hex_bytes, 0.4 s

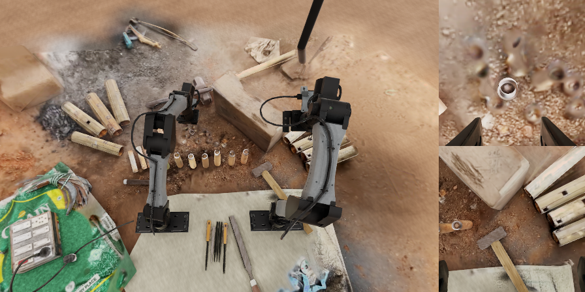R 272 662 430, 1 89 45, 100 0 -2, 98. L -150 967 640, 3 99 17, 99 -1 -11, 43. Camera 1064, 0 89 46, 100 0 0

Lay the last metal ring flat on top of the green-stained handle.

8008008008008008000007EB7FF8C47FD802804919
